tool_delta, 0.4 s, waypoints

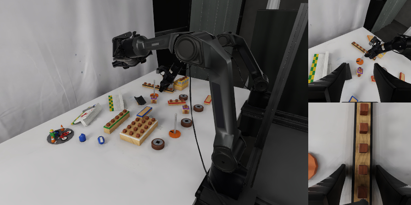R 57 482 1102, -42 87 24, 49 -1 87, 50. L -80 222 801, 10 42 90, 95 -32 4, 48. Camera 497, 0 47 88, 100 0 0

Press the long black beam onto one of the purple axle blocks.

R507504499500502501499 L500500500500500500501
